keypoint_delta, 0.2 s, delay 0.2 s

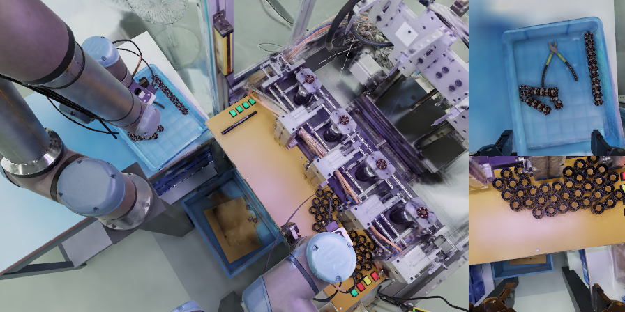R 156 822 -15, 0 100 0, 42 0 -91, 88. L -320 913 441, -4 100 4, 84 1 54, 88. Camera 1178, 0 96 28, 100 0 0

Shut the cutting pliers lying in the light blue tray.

R498502493497499504499500495 L500500500496500498504500503
